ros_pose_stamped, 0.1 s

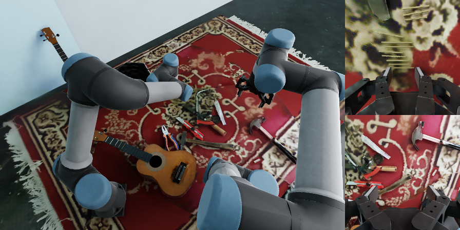R 324 -310 317, -4 -1 -100, -65 -76 3, 85. L 592 19 23, 2 2 -100, -50 87 0, 41. Camera -144 8 968, 53 0 -85, -2 -100 -2
right_pose: {position: {x: 0.3241, y: -0.3102, z: 0.3173}, orientation: {x: 0.937, y: -0.348, z: -0.016, w: 0.010}}
right_gripper: {position: 0.0850}
left_pose: {position: {x: 0.5921, y: 0.0185, z: 0.0233}, orientation: {x: -0.258, y: 0.966, z: 0.005, w: 0.011}}
left_gripper: {position: 0.0412}

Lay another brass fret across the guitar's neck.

left_pose: {position: {x: 0.5905, y: 0.0197, z: 0.0181}, orientation: {x: -0.256, y: 0.967, z: 0.006, w: 0.011}}
